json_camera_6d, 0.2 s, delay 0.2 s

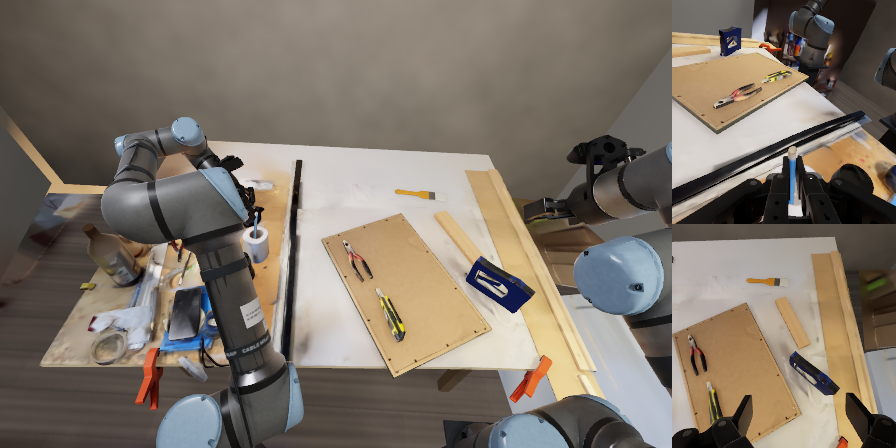R 434 -8 651, 1 22 98, 100 4 -2, 88. L -261 -28 1001, 67 75 0, -52 46 -72, 9. Camera 899, 3 -66 -75
{"right": {"position": [0.434, -0.008, 0.651], "rotation": [0.046, -0.974, 0.220, 0.999, 0.042, -0.021], "gripper": 0.088}, "left": {"position": [-0.261, -0.028, 1.001], "rotation": [0.537, -0.476, -0.697, -0.519, 0.465, -0.718], "gripper": 0.009}}

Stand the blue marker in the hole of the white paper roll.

{"right": {"position": [0.434, -0.008, 0.651], "rotation": [0.046, -0.974, 0.220, 0.999, 0.042, -0.021], "gripper": 0.088}, "left": {"position": [-0.268, -0.009, 1.020], "rotation": [0.537, -0.479, -0.695, -0.517, 0.464, -0.719], "gripper": 0.000}}
